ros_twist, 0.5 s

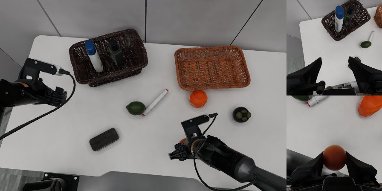R 178 -124 92, 17 8 -98, 41 -91 0, 57. L 290 329 236, 42 -8 -90, -18 -98 0, 81. Camera 69 21 855, 35 3 -94, 9 -100 0

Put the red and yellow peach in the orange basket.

right_twist: {linear: {x: 0.224, y: -0.087, z: 0.069}, angular: {x: -0.01, y: -0.05, z: -0.06}}
right_gripper: {position: 0.015}
left_twist: {linear: {x: 0.000, y: 0.000, z: 0.000}, angular: {x: 0.00, y: 0.00, z: 0.00}}
left_gripper: {position: 0.081}
